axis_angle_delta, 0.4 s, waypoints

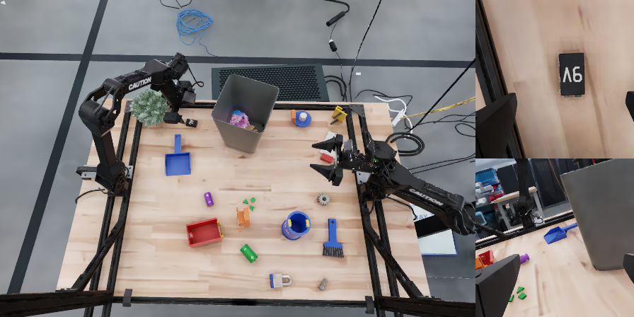R 73 -226 173, 19 98 -8, 94 -21 -25, 80. L 294 234 72, -5 -25 -97, -98 21 0, 79. Camera -312 22 1031, 40 0 -92, 2 -100 0

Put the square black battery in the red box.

right position: 0.0 0.0 0.0
left position: -0.6 -0.2 -2.2; rotation: 0.00 0.01 1.00 1.1; gripper: 5.2
